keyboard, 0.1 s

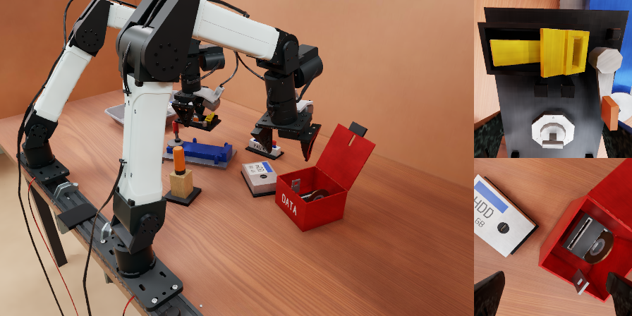R 117 378 694, 19 97 14, 85 -9 -53, 91. L -134 426 997, 1 100 2, -39 2 -92, 78. Camera 521, 0 50 87, 100 0 0

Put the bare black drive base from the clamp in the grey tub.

R> a2 f2 w3 q1 x1 L> a4 f1 w8 x41
